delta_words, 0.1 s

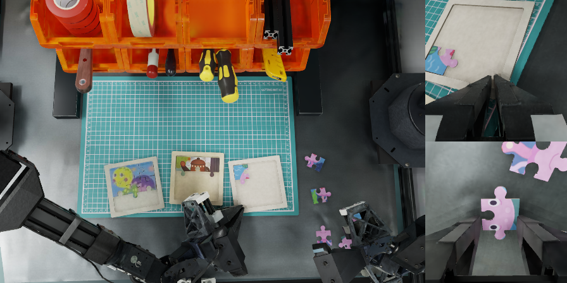R 309 778 -54, 2 100 2, -35 -1 94, 28. L 73 771 6, 68 52 52, 44 28 -86, 0. Camera 790, 3 98 19, 100 -3 0

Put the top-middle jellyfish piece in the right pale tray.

R left 19 up 17 away 13 cw 2 close 4 L left 2 down 6 tipleft 1
